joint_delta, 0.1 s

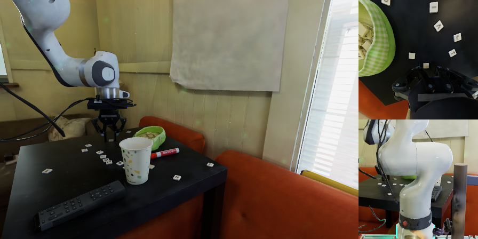R joints 11 20 11 -116 -5 135 -25, 554 211 12, -2 -1 -100, -77 64 1, 35. Camera 132 -439 301, 79 56 -26, 58 -81 4

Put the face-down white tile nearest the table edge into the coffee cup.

R500501500500500501500489
